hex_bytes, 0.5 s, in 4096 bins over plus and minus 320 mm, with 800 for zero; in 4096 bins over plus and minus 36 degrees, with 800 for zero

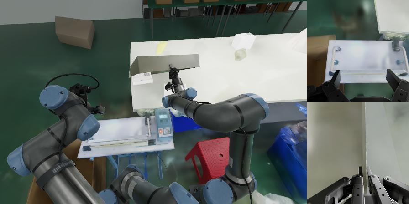R 119 593 909, -31 -51 80, 26 -86 -45, 9. L -320 565 440, -4 88 47, 99 -1 11, 87. Camera 940, -1 74 68, 100 2 0

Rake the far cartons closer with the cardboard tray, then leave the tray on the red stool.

8208577677FB7F67F9FFD800800800800800800015
